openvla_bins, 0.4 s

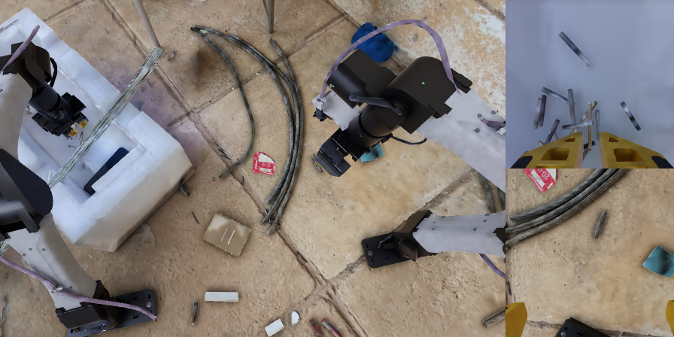R 188 -46 632, -8 23 97, 71 -67 22, 94. L -452 -106 801, -5 30 95, 65 -71 26, 10. Camera 796, -3 -34 -94

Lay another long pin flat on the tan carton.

128 128 128 128 128 128 254 128 128 128 128 128 128 23
